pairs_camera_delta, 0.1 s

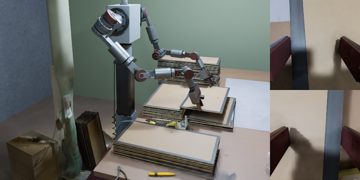R 475 122 1972, 43 85 30, -33 46 -82, 60. L 680 -41 2427, 44 89 -8, -48 16 -86, 59. Base. Camera 925, 0 -94 -34

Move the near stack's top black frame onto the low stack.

R: position x=+10 y=+2 z=-4 rotation rx=+0.0 ry=-0.1 rz=+0.0 grip=-4 | L: position x=+11 y=+2 z=-5 rotation rx=+0.0 ry=+0.1 rz=+0.0 grip=-3 | base forward=+0 left=+0 turn_left=+0.0
